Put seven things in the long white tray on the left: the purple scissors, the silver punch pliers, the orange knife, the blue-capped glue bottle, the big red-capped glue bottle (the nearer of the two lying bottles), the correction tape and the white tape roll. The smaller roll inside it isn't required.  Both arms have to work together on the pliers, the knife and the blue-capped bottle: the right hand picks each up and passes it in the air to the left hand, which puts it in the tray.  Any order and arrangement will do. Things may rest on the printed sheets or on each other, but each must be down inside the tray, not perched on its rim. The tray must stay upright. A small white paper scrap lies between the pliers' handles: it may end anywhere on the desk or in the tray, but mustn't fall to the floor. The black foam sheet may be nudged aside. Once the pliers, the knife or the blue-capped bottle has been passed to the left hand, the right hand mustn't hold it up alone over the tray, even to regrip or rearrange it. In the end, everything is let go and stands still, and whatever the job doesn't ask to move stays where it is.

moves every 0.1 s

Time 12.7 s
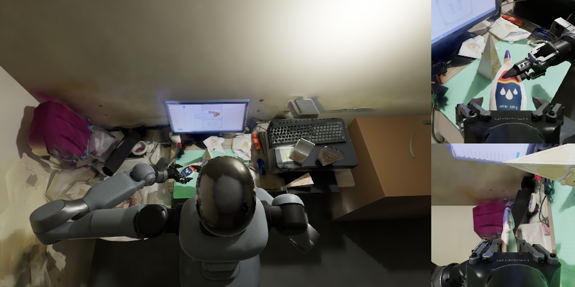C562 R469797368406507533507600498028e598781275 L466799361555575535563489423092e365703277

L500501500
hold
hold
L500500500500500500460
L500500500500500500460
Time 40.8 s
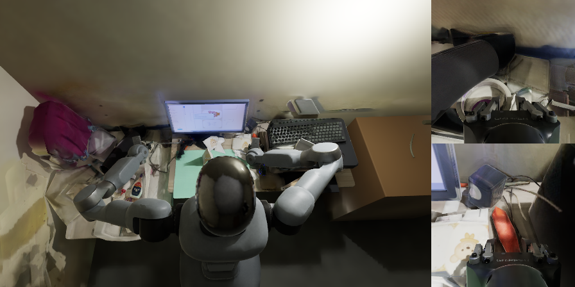C562 R568833423523573564597484484043e620726346 L388840425484578560596500527023e376738302

R500500500500500500464 L500500500500500500471
R500500500500500500475 L500500500500500500482
R500500500500500500485 L500500500500500500490
R500500500500500500485 L500500500500500500490
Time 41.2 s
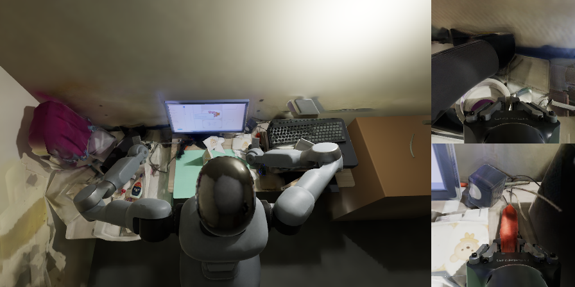C562 R568833423523573564597484484028e621725346 L388840425484578560596500527010e376738302

R500500500500500500485 L500500500500500500490
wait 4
R500489496 L504489500
R500479491 L507477500
R493464481 L522470499
R486456473 L535469497
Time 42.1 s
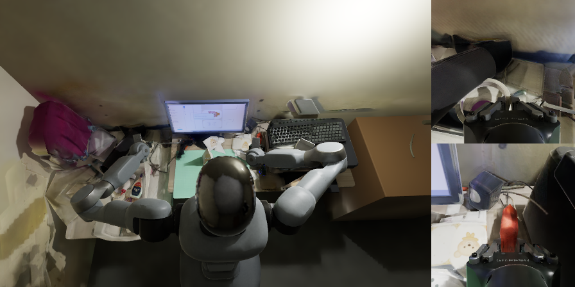C562 R567824417524573564597483483028e623722345 L393832424482578560596500528010e374735300

R472452466 L541461490
R467453462500497501490e503495499 L533450486
R458461458500489502490e504497497 L518446475
R454469456500482502490 L513450465501503500490
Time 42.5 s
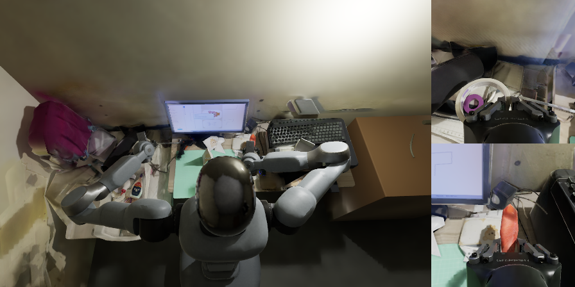C562 R553807403517573566598484493028e625719344 L402814415483578560596500527010e370725295

R455481456500475500490 L498468450500505501490
R456489458500471500490 L493485440500507500490
R459494457499471500490 L486497431499507500490
R460493458499471500490 L486498430499508500490
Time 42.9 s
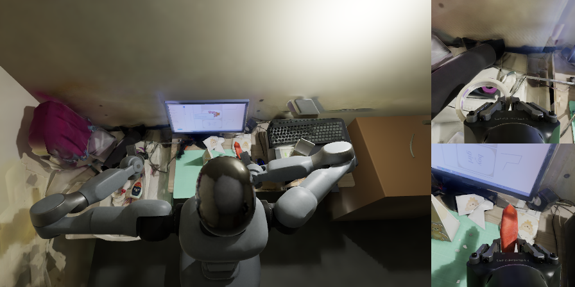C562 R533802387489573568593484533028e627716342 L397807392489577562598499519010e366696281

R459493460499471500490e509497491 L485499429499508500490
R459494462500471500490e507498493 L484499428498507500490e519420496
R456495468499472500490 L483500428498506501490e522430504
R455497473499472500490 L483500429498506501490
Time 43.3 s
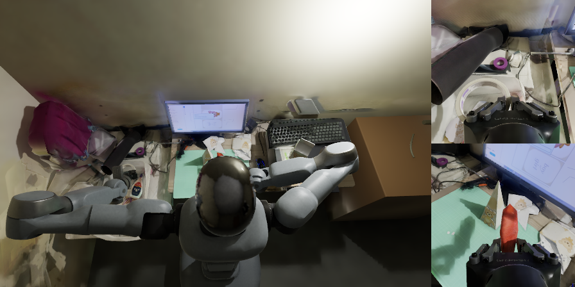C562 R514800374462574556571485569028e628713342 L389806365495577563600500509010e372666278

R450497484501471500490e487493515 L483501427498506500490
R451501490501471499490e481493520 L480499429499506500490
R448500498501472500490 L479500429499506500490
R447500501501472500490 L476501430498505501490
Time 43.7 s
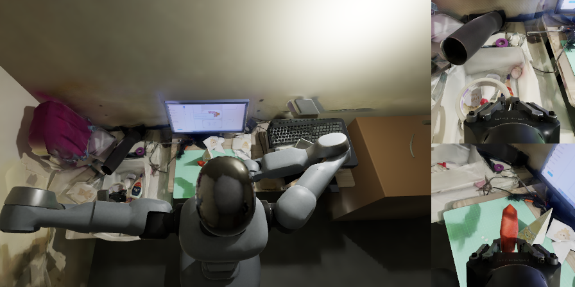C562 R492800368442574534536486592028e619710351 L382806337502577563600498499010e377657279

R447501502501472500490 L477520440498504502490
R448501503502473500490 L479537450499504501491
R455501504502477500490 L487554471e474554490
R462500504501481500490 L486561487e477560490
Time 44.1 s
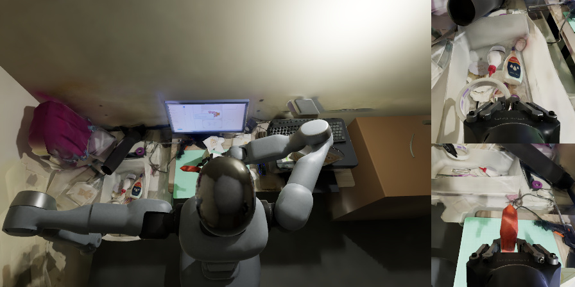C562 R472801367433574511499485599028e604705362 L376823320505579562600499494010e371669279

R474500504501487500490 L492553502
R482499505501491500490 L492543500
R491500502500496500490 L493528501
R497499503 L496519501
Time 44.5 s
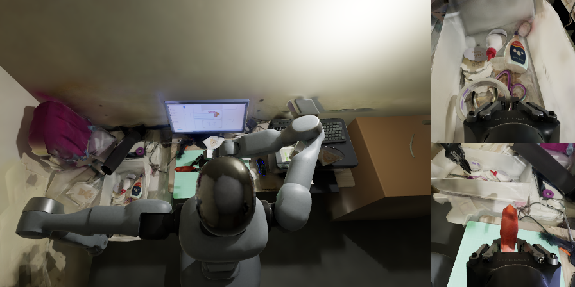C562 R466801368433574504489485598028e596703366 L374838320505578562600499494010e366686280

L496508501
L498503501
L498501499
L498501499
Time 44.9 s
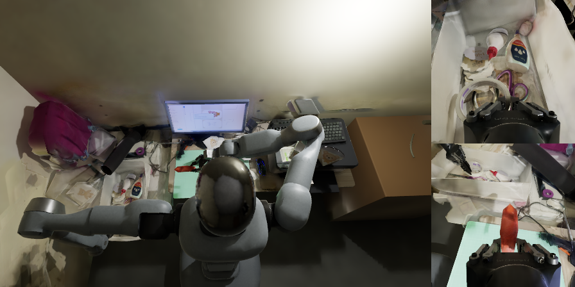C562 R466801368432574504489485598028e596703366 L374840321504578562600499494010e366688280

hold
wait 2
L499499500500500501540
L499498500500500501540
L502491501500500500539
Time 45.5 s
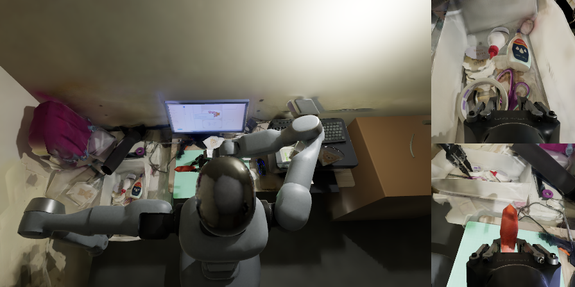C562 R466801368432574504489485598028e597703366 L373839320503579562600500494042e366686280

L501486501500500500519
L503470504501502500507
L506458505501504499500
L508444507501507499500e519445482
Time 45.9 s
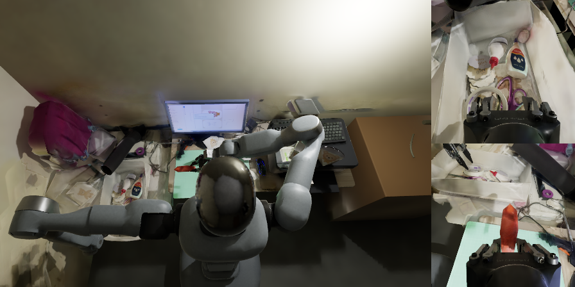C562 R466801368432574504489485598028e597703366 L374827320506579561600500490055e370674278

L513437510501510500500e526440478
L521438516501514500500
L531443522501519499500
L542458531501524500500
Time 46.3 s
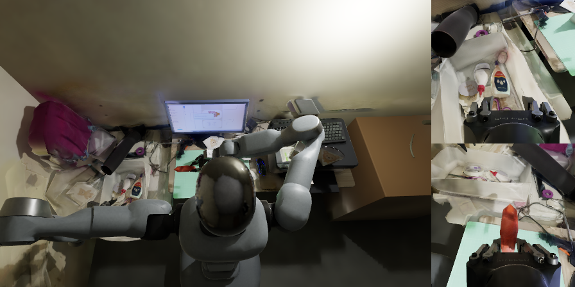C562 R466801368432574504489485598028e597703366 L383804326520579558595500468055e379654271

L548472535500527501500e513483492
L556481539500529499500e504496495
L554484540501529500500
L554487539501530500500
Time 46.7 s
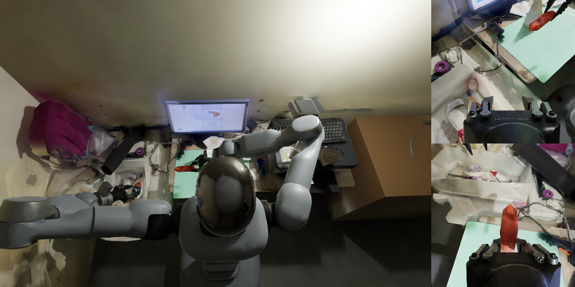C562 R466801368432574504489485598028e597703366 L404797339540580544574500432055e381652271

L556487538501530499500
L553487538501529500500
L552487538501529501500
L551487538501529500500
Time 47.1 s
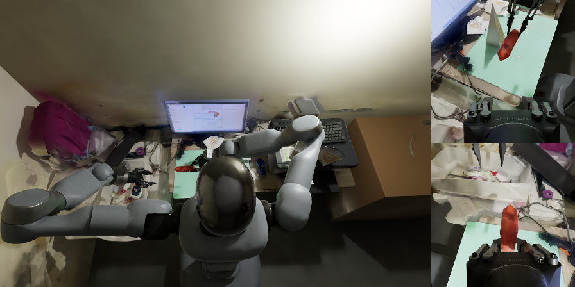C562 R466801368432574504489485598028e597703366 L426793351555580523539499408055e374664276

L550487538501528500500e474558523
L541488534501523500500e477568521
L534489529501519500500
L523492521501513499500
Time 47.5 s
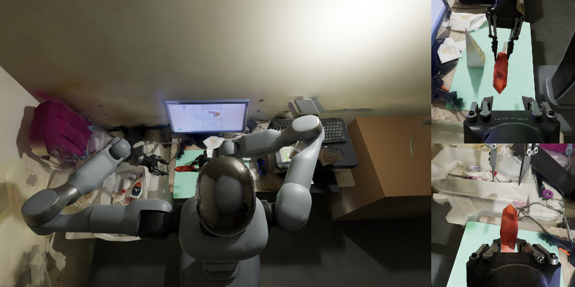C562 R466801368432574504489485598028e597703366 L442790361558581503508498400055e365694282

L517492518502508498500
L508495510502504499500
L505494507
L499497502
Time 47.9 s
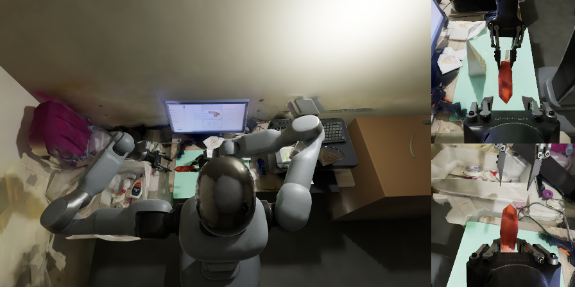C562 R466801368432574504489485598028e597703366 L445788365560580501503500400055e366717283

hold
hold
L505510502
L511520503
L517528502499502500500
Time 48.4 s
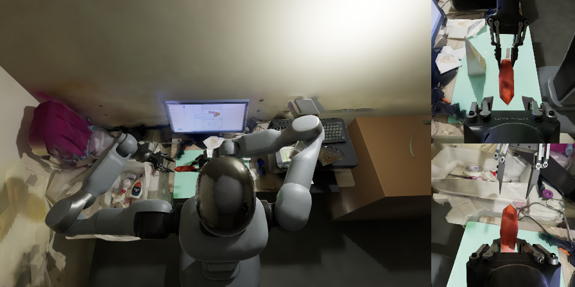C562 R466801368432574504489485598028e597703366 L448794365559581501502500400055e367722284

L518529503
L516521502e505515509
L510514501e501504506
L504506501
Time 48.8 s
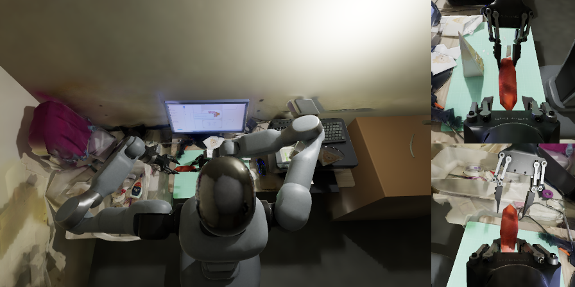C562 R466801368432574504489485598028e597703366 L453802366559580500501500400055e370729287

L501502500
hold
hold
L500499501501500500462
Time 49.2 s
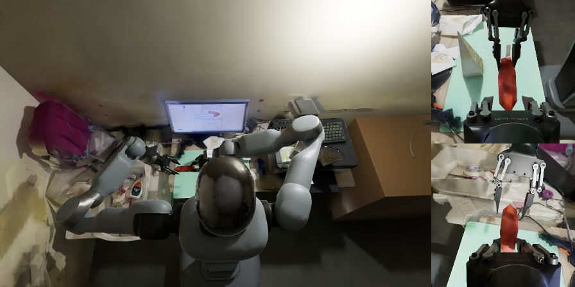C562 R466801368432574504489485598028e597703366 L453802366559580500501500400050e370729287

L500499501501500500462
L500500500500500500472
L500500500500500500485
L500500500500500500485
L500500500500500500485
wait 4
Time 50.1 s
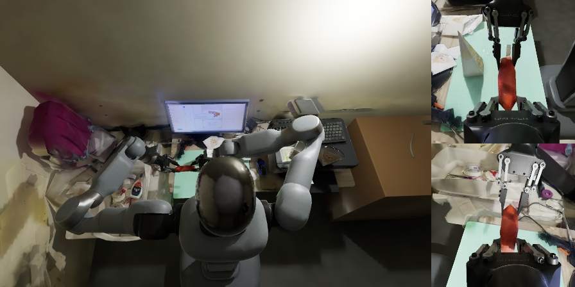C562 R466801368432574504489485598028e597703366 L453802366559581501501500400033e370729287

R500500500500500500528
R501499500500500500528
R506493501501500500523
R511488502501500500507
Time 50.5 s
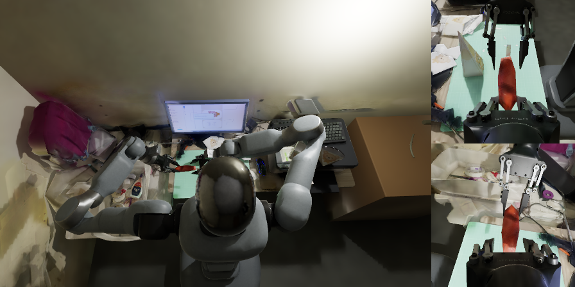C562 R467799368432573503488485598055e599701365 L453802366559581501501500400033e369726286

R523477503 L493501493500495500490
R532467502 L485501486500490500490e486445482
R535464503 L474503473499486501490e486381492
R520479502 L480503477499488501490
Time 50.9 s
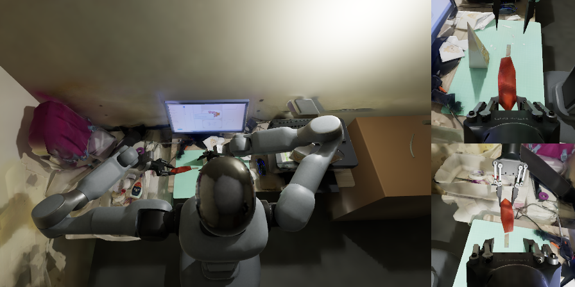C562 R478787368432573504488484598055e610693358 L446802362559580512518501402033e366699283

R520481502 L474506470498485502490
R519483500 L466506460499477500490
R517484504 L452509449497472502490
R509493502 L458507449497471500490
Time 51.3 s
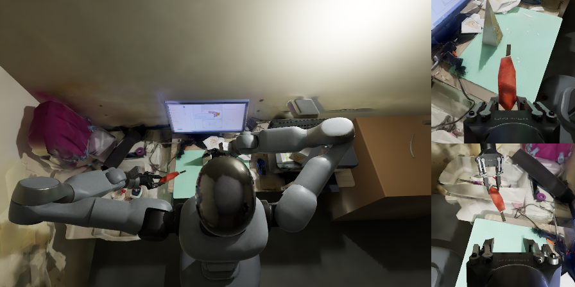C562 R484780367432573504488484598055e616689353 L430804349551580531550501413033e374663286

R505498502 L457506451498471500490
R502501501 L457505452499471499490
R502502501 L457505452499470499490
R502502502 L455505453498470500490
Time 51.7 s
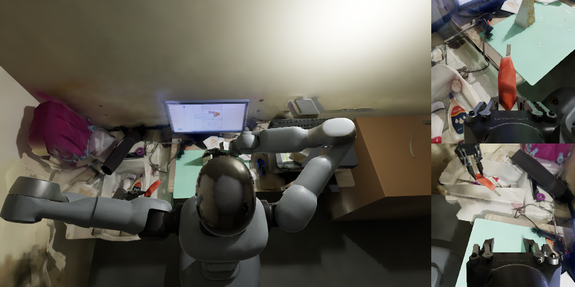C562 R484780367432573504488484598055e617688353 L412806331534580549582500442033e379654285

R502502502 L455505454498471500490
R501501502 L455509455499471500490
R501501502e498494500 L454515455499471500490e490516483
Re497493501 L465535464499478500490e480537479
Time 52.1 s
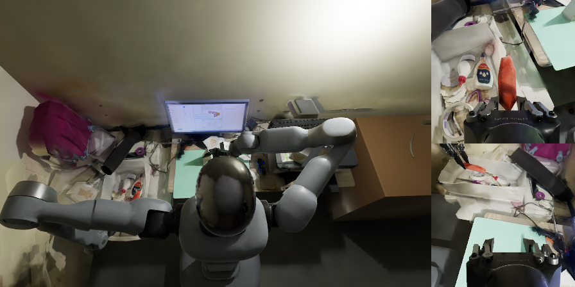C562 R485781368432574504489484598055e616687353 L393811315512581558598500479033e376659282

L473551476500485500490
L485560489500493500490
L488561495
L494551500
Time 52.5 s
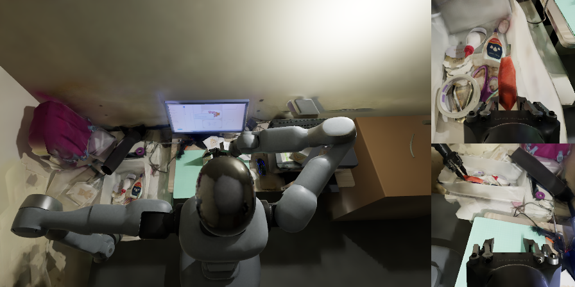C562 R485781368432574504489484598055e616687353 L388834311507581559599499489033e367681281

L494541499
L494528499
L497519500
L497509499
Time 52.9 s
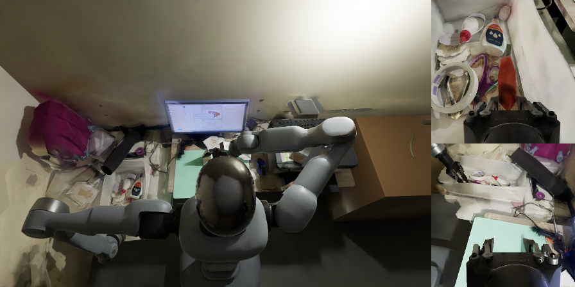C562 R485781368432573504489484598055e616687353 L387845311507581559599500489033e365693281

L499503500
hold
hold
hold
L499499500500500500516
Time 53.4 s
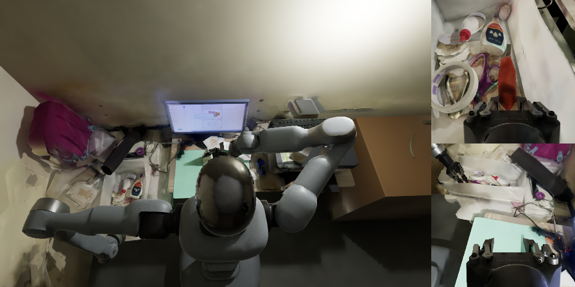C562 R485781368432573504489484598055e616686353 L387845311507581559599500489033e365693281

L499497500500500500516
L500491500500500500513
L501485500
L502470502
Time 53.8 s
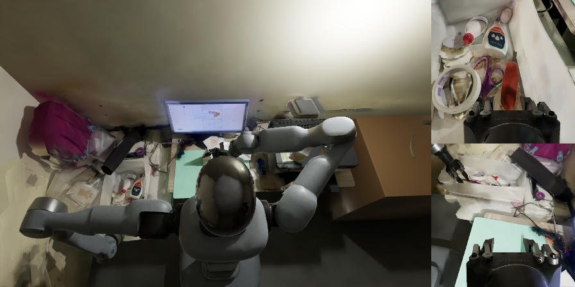C562 R485781368432573504489484598055e616686353 L386840311506581559599500489047e366687281

L504456504
L505443509
L510436512
L512440525499501499500e531434481
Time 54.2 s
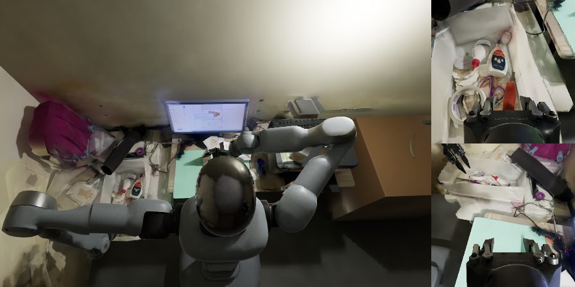C562 R485781368432573504489484598055e616686353 L387818315506581558599501488047e373665278

L517448537e533443477
L521466556500501499500
L525484563
L526493569500502499500
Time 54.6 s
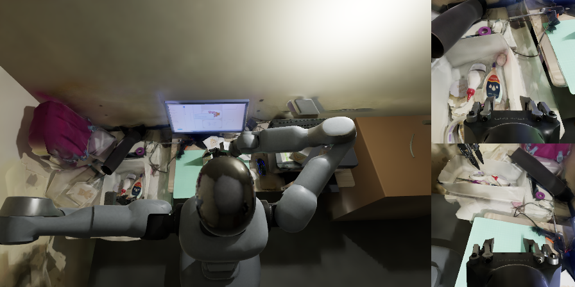C562 R485781368432573504489484598055e616686353 L394807335506583555599500488047e379655272

L525496567499502500500
L523498568499502500500
L522498569499502499500
L512504570e477549515
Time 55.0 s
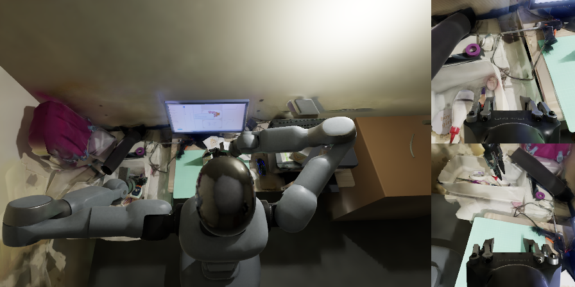C562 R485781368432573504489484598055e616686353 L404807362508585552599499486047e372669274

L503509570500502501500e478559519
L492520564
L484524565
L477528560499499501500
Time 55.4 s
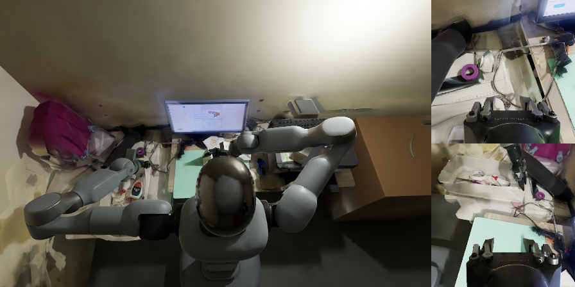C562 R485781368432573504489484598055e616686353 L403816387509586551599500483047e365697281

L476527560
L477523553
L480521543500499500500
L485514530
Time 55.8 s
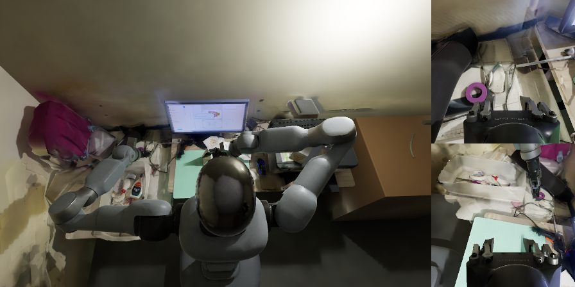C562 R485781368432573504489484598055e616686353 L398825406509586550599500483047e367721289

L489509520
L493505509
L498503502
hold
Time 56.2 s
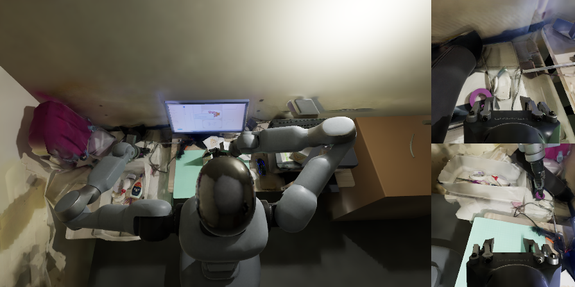C562 R485781368432573504489484598055e616686353 L395826410508586551599500484047e369726291

hold
hold
L500508504499499500495
L500515509499497500495
L500525515499495500500
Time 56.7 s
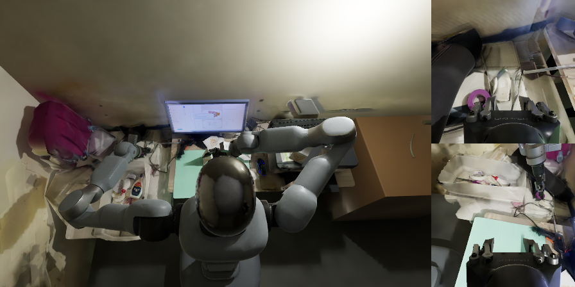C562 R485781368432573504489484598055e616686353 L396830413507586550599500486043e371729294

L498530519500494500500
L499528517500495500500e509515521
L497524513500497500500e506506520
L496515510
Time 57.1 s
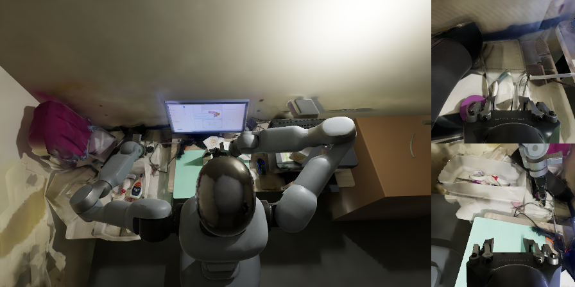C562 R485781368432573504489484598055e616686353 L397841419505586550600499492043e374736301

L497513506
L498506503
L499502501e500497504
Le499496503
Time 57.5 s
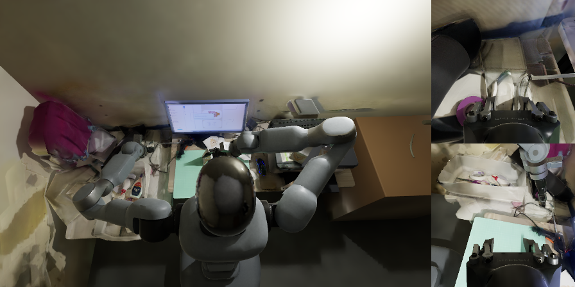C562 R485781368432573504489484598055e616686353 L397843420505586550600499492043e375737303

L497499500
L497499500
L498500500
hold
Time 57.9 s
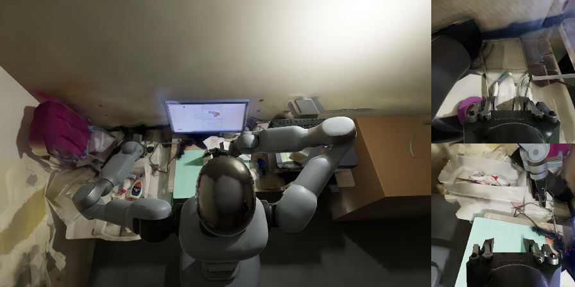C562 R485781368432573504489484598055e616686353 L396843420505586550600499492043e375737303

hold
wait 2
L500500500500499500468
L500500500500499500468
L501500500500500500478
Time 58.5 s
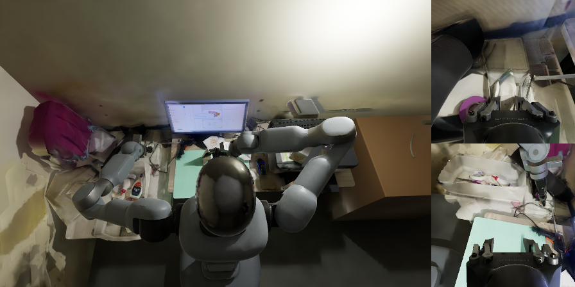C562 R485781368432573504489484598055e616686353 L396843420504586550600500493027e375736303

L502500500500501500485
L501500500500500500485
L500500500500500500485
hold
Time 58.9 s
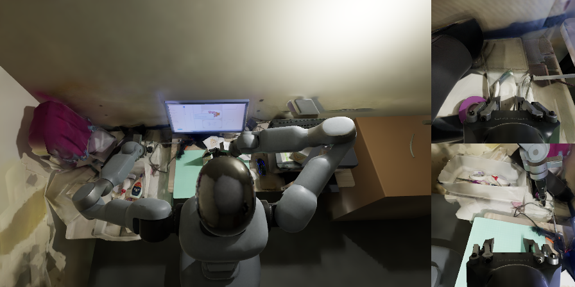C562 R485781368432573504489484598055e616686353 L396843420504586550600500492027e375736303

hold
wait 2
L496488498
L492476497
L490457490
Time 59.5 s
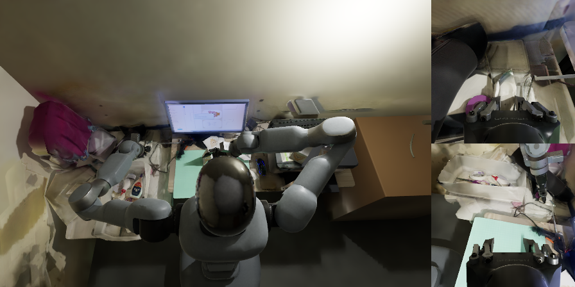C562 R485781368432573504489484598055e616686353 L393837419504587550600500492027e373731300

L493445483
L496441472e481449471
L501443464e484443467
L497459449500502500490
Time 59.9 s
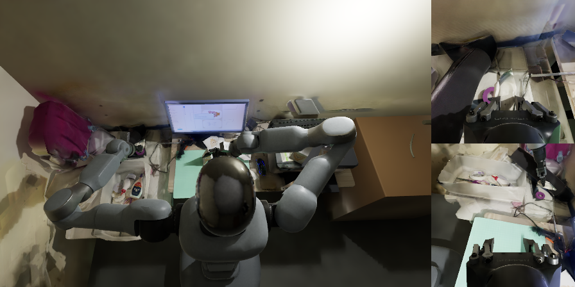C562 R485781368432573504489484598055e616686353 L389814407504586551600500493027e366711288

L495473440500503500490
L491491430498503500490
L491497430499503500490
L488501428498503500490
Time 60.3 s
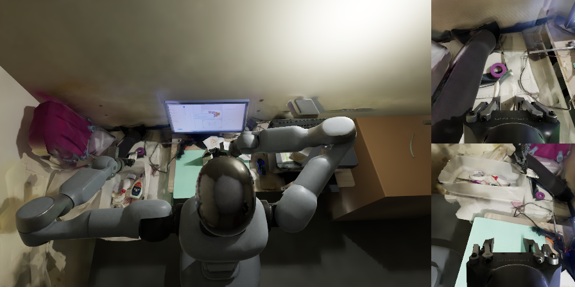C562 R485781368432573504489484598055e616686353 L383808380505586551599500489027e367684274

L487500428498503499490
L486499429e521443493
L485500428499502500490e521449499
L486500428498502500490
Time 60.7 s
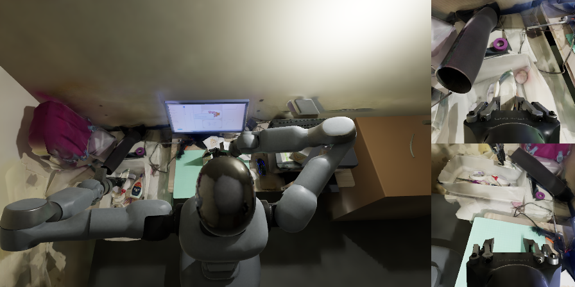C562 R485781368432573504489484598055e616686353 L376807353508586551599500486027e375662270

L484500428498502500490
L483499429
L482499429499501500490
L482512438499501500490
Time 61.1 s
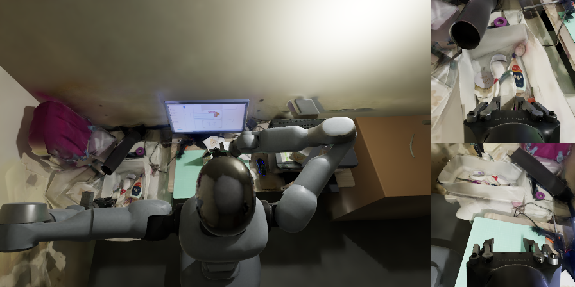C562 R485781368432573504489484598055e616686353 L369807326510586550598499483027e379655269

L482526445498501501490e488515510
L488545467e477536514
L489557484
L495553497
